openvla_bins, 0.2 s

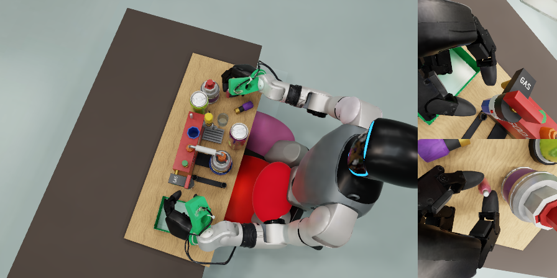R 70 -162 1137, -36 57 74, -70 -69 19, 16, tips 5 76 130, 3 101 124, -42 41 60. L -64 167 952, 17 -60 78, 98 21 -6, 36, tips 3 -63 131, 0 -107 126, -42 -41 59. Camera 1110, 0 -26 -97

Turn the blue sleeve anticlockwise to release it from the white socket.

128 128 127 129 128 128 0 128 128 128 128 128 128 128 128 128 130 120 138 127 129 128 117 128 128 128 128 128 128 128 128 128
